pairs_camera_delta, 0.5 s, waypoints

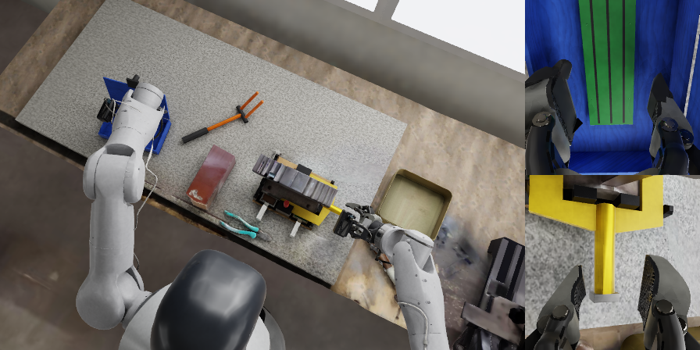R 253 115 1208, -51 -33 79, 41 -90 -11, 45. L -412 -157 1338, -35 16 92, 30 -91 27, 57. Camera 1262, 0 -29 -96

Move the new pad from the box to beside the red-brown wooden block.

R: position x=+0 y=+0 z=+0 rotation rx=+0.0 ry=+0.0 rz=+0.0 grip=-1 | L: position x=-1 y=+6 z=+10 rotation rx=-0.2 ry=-0.1 rz=+0.0 grip=+1
